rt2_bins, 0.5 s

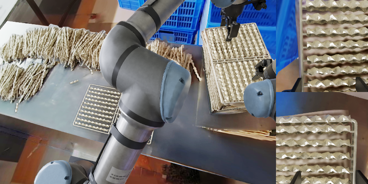R 443 -297 137, 9 -1 -100, -97 -25 -9, 87. L 704 -180 141, -2 -10 -99, -97 -25 5, 88. Camera 73 0 757, 41 20 -89, 22 -97 -11

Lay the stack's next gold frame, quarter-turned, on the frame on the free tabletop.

0 128 128 142 128 128 128 2 128 128 142 128 128 128 0
